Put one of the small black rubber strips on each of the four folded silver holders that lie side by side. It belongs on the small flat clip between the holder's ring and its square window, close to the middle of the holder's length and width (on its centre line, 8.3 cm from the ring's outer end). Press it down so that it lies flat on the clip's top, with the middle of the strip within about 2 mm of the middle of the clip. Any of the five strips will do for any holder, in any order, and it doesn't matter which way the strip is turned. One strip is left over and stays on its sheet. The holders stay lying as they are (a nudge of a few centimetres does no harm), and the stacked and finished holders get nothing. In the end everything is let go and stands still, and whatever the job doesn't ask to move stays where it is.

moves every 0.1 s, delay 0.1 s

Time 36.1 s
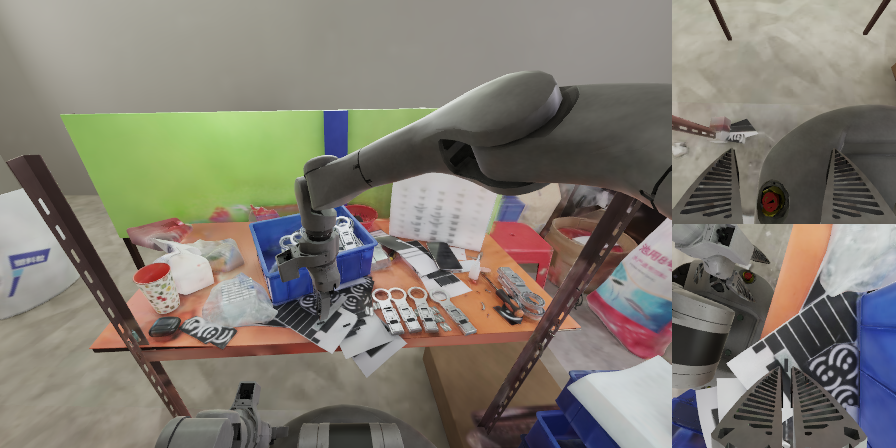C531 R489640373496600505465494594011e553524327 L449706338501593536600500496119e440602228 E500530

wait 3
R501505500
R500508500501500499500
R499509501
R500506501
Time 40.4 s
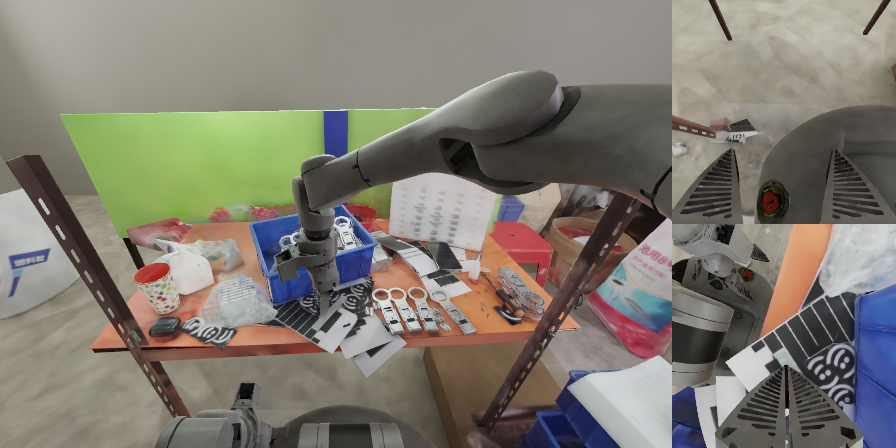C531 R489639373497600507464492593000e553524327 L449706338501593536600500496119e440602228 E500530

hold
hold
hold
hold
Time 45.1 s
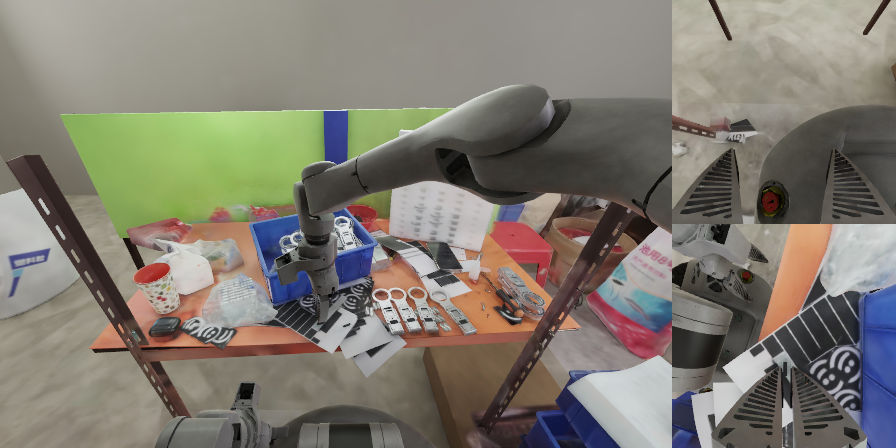C531 R489643373496600506466493594011e552527327 L449706338501593536600500496119e440602228 E500530

R501508500
R502507500
R502506500
R501506500
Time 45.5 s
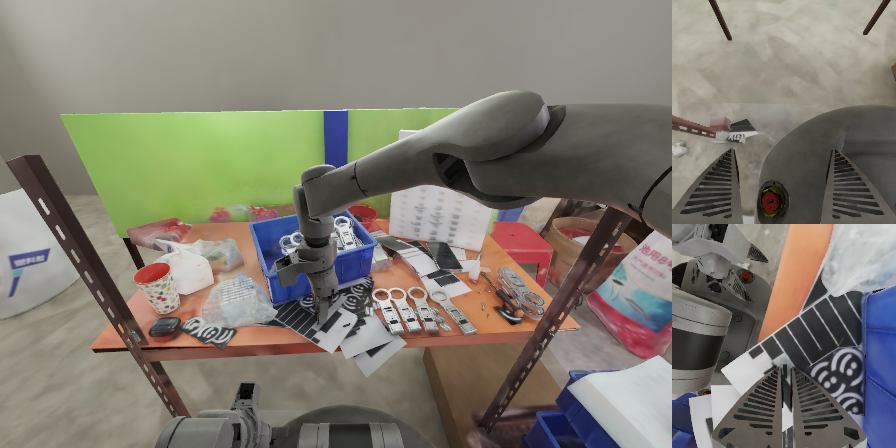C531 R488644373496600505466494594011e551529327 L449706338501593536600500496119e440602228 E500530

R501505501
R502504501
R502503501
R502503501
R502503501
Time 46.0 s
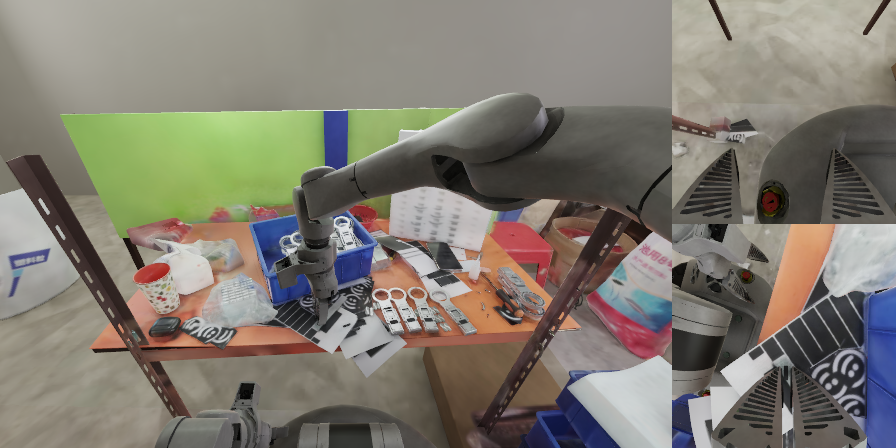C531 R488645373497600505466494594011e551529327 L449706338501593536600500496119e440602228 E500530

R501502501
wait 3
R500502500
R500503499
R500503499
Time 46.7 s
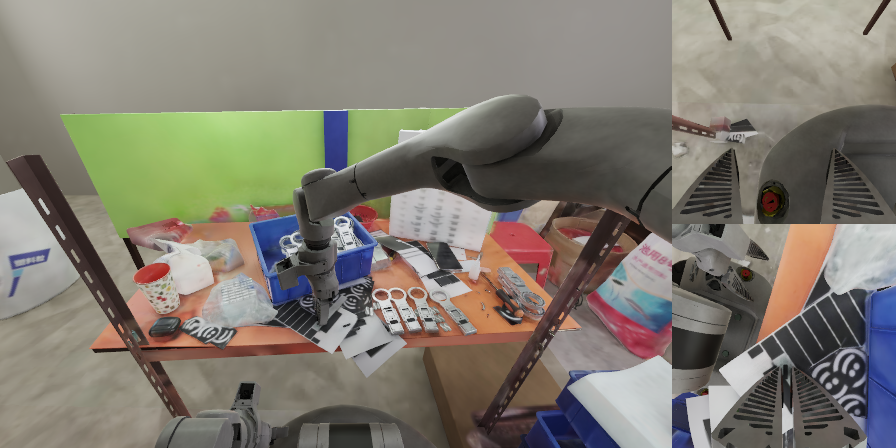C531 R489646373497600506465494594011e551529327 L449706338501593536600500496119e440602228 E500530

R500502499
R501502500
R501502500
R501502499500501500488
R501502499500501500488
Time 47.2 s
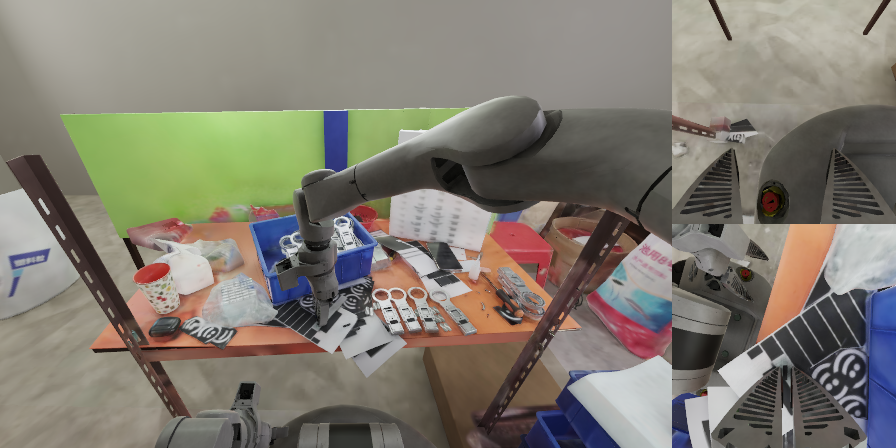C531 R489646373497600506465494594004e551530327 L449706338501593536600500496119e440602228 E500530

hold
R501499501e500505500
R501499501
R501494499
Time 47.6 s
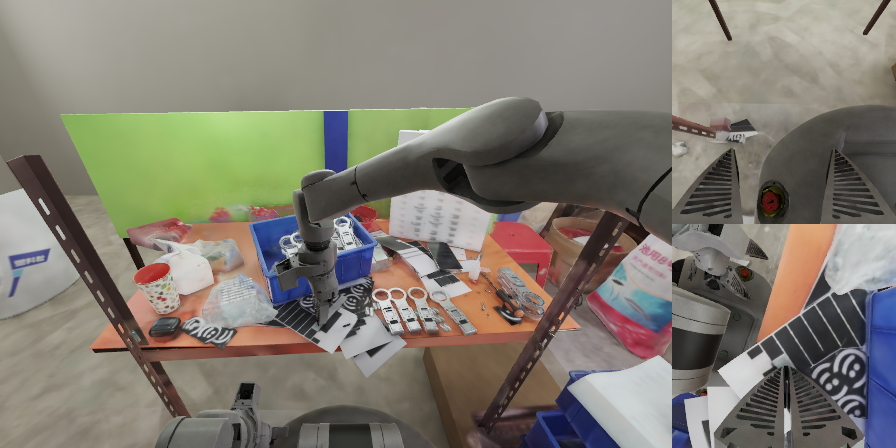C530 R489646373497600506465493593004e552530327 L449706338501593536600500496119e440602228 E500530

R500488499
R500480501
R501477501499500500496
R500484501
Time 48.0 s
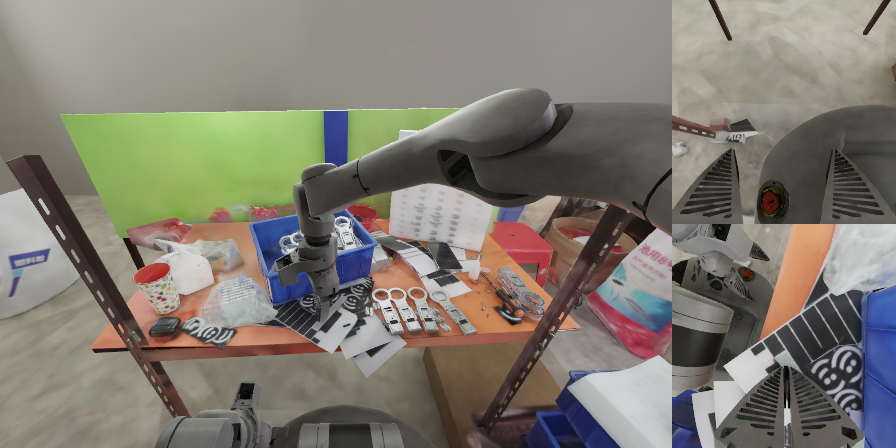C531 R490642373497600506465494594004e553528327 L449706338501593536600500496119e440602228 E500530

R498493500
R497497500
R497497499
R497497499
R497497499
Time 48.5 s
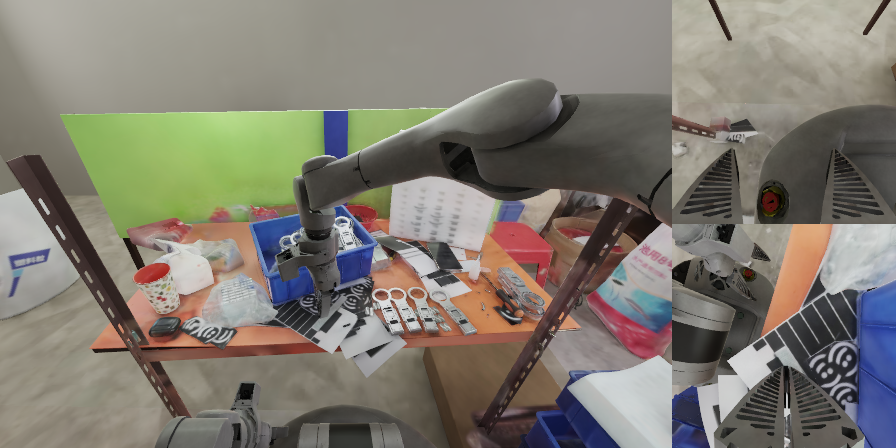C530 R490639373498600506465494594004e553526327 L449706338501593536600500496119e440602228 E500530

R499499499
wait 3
R508500504500501500496e505499501
R530500515501503499496e519497503
R558501528501505499496e537494504
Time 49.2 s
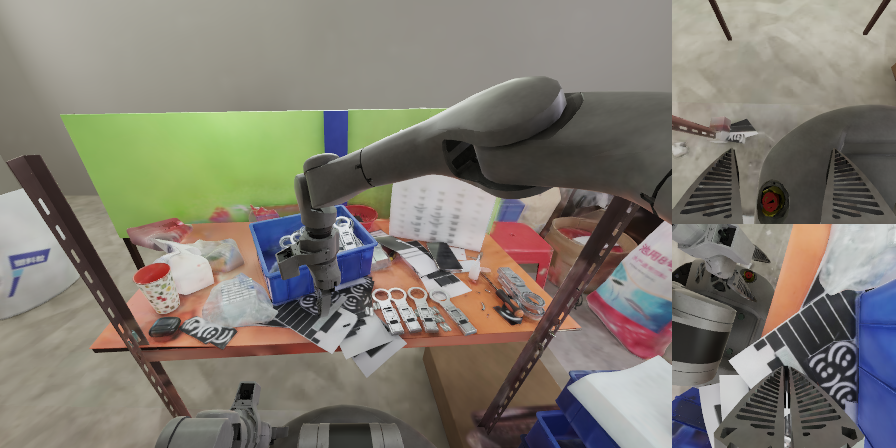C530 R491639374497600505466494594004e556525328 L449706338501593536600500496119e440602228 E500530

R583502535502507499496e553492502
R595501531502508499496e562490497
R596502521500508500496e563491492
R586503511500507501496e558493488
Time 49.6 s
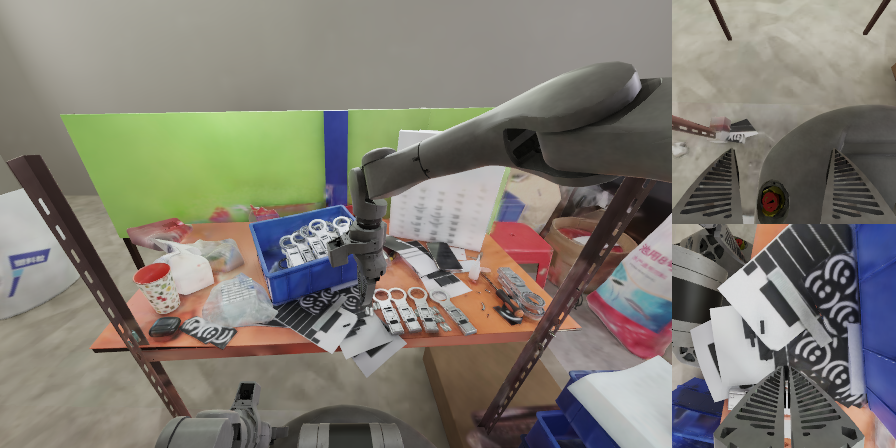C530 R522639384499600506475494597004e574522327 L449706338501593536600500496119e440602228 E500530

R568503504500506501496e547496487
R543502500500504501496e530498490
R520502501e513499496
R507502501
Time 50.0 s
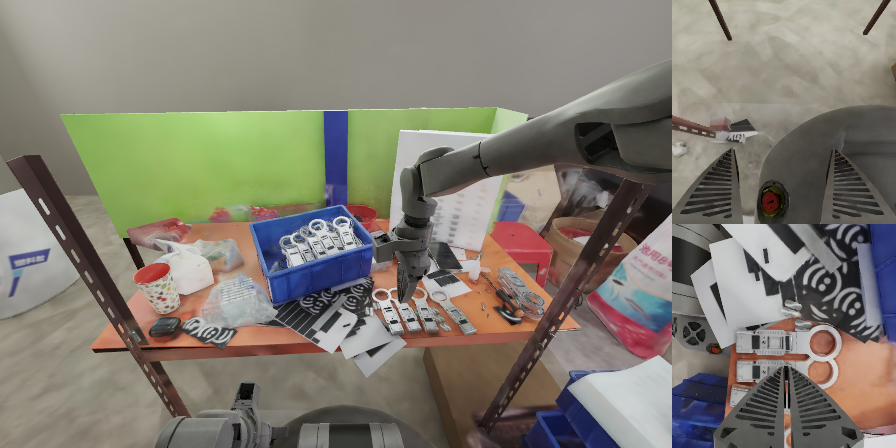C530 R544640386497600506482494598004e590521323 L449706338501593536600500496119e440602228 E500530

R503502501
R503502501
R504502500
R504502500
R502501501
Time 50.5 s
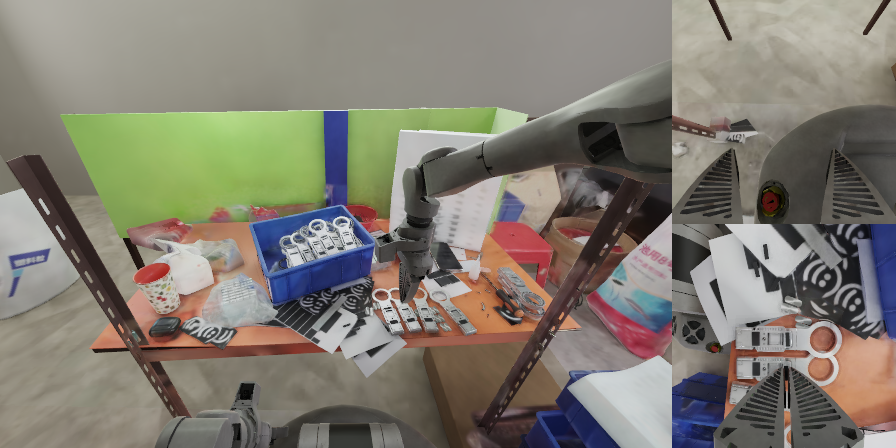C530 R545640386497600506482493598004e591521323 L449706338501593536600500496119e440602228 E500530

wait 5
R501505501
R501509501499501500496
R501509499
R500508498
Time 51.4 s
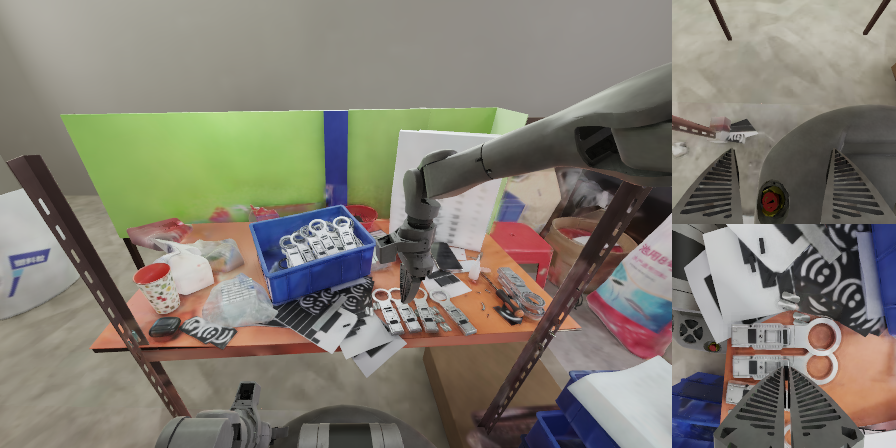C530 R546642387498600506482494598004e591522323 L449706338501593536600500496119e440602228 E500530

R499507498
R499507499
R499506500
R499506500
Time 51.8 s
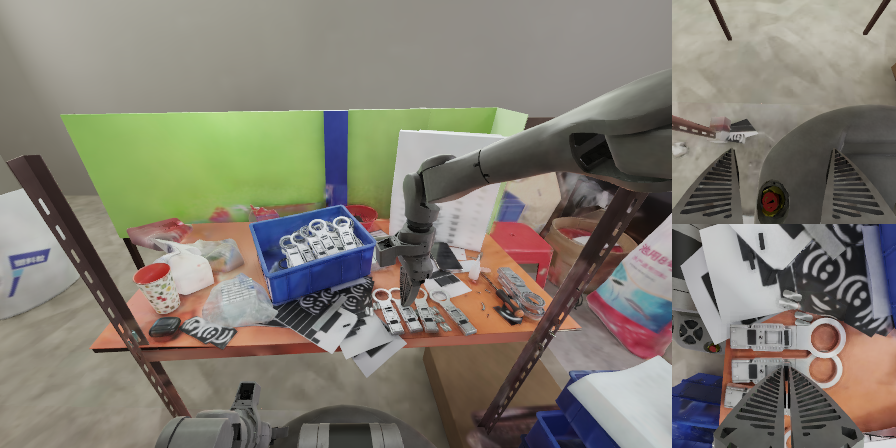C530 R546644386498600506483494598004e590523323 L449706338501593536600500496119e440602228 E500530

R499504499
R499504499
R500504499
R500503499
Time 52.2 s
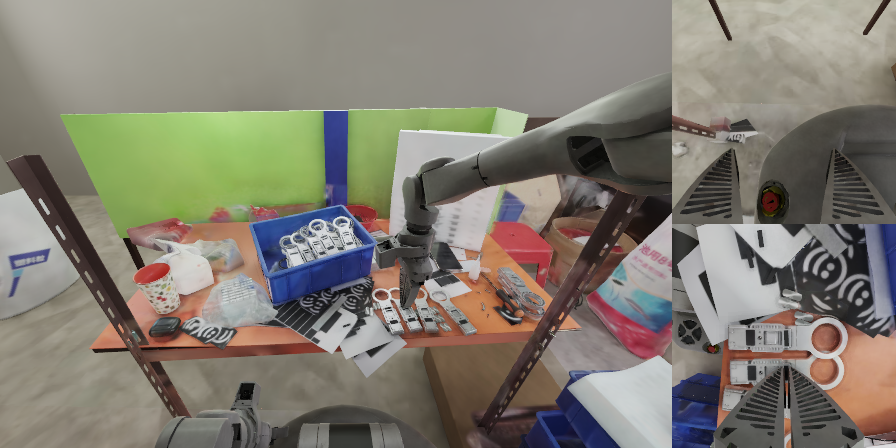C530 R546645386498600506483494598004e590524323 L449706338501593536600500496119e440602228 E500530

R500502500
R500502500
R500502499
R500502499
